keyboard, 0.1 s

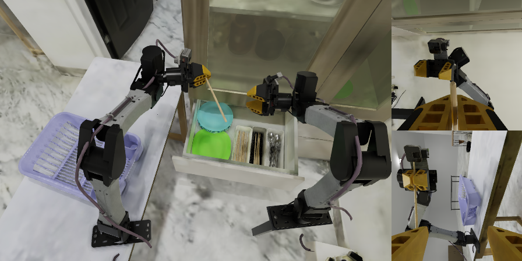R 176 665 480, -98 11 17, 12 99 5, 62. L 23 577 518, 99 6 11, 7 -100 -3, 3. Camera 860, -2 88 47, 100 2 0

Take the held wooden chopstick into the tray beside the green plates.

R> a1 r12 s1 i1 j1 z3 L> d12 f2 w2 e1 l1 x3
